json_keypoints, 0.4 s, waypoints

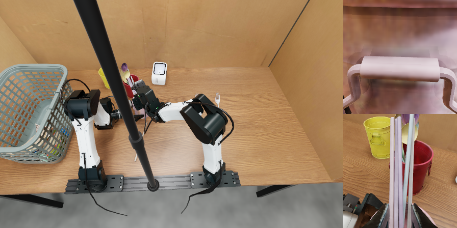R 403 92 154, 79 46 -40, 51 -86 2, 20. L 390 99 35, 32 -93 -14, -94 -33 2, 88. Camera -181 -49 852, 55 -3 -84, -4 -100 1
{"right": {"points": [307.7, 36.6, 201.7, 392.8, 109.2, 153.9, 413.2, 74.7, 154.6]}, "left": {"points": [351.0, 210.8, 52.2, 339.0, 80.7, 35.8, 441.0, 116.5, 33.9]}}

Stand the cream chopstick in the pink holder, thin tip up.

{"right": {"points": [261.4, 33.3, 233.0, 345.8, 98.1, 173.0, 364.6, 56.2, 171.7]}, "left": {"points": [350.9, 210.9, 52.0, 341.5, 81.8, 35.7, 438.2, 115.7, 33.7]}}
